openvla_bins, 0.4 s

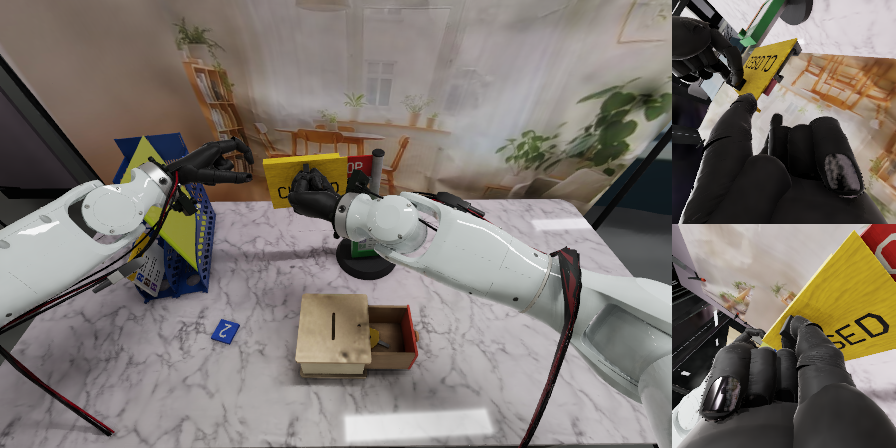R -61 -102 606, -10 -52 85, 99 -8 7, 9, tips 25 -127 192, 22 -149 190, -3 -121 122, 12 -123 89, 27 -118 103. L -181 -112 606, 96 10 25, -10 -74 67, 36, tips -17 113 219, -22 157 202, -22 118 121, -8 119 114, 8 117 107. Camera 704, 0 -68 -73

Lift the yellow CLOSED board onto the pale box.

128 117 115 128 128 128 0 128 128 128 128 128 128 128 128 128 128 128 128 128 128 128 128 128 128 128 128 128 94 128 128 128 128 128 128 128 128 128 128 128 128 128 128 128
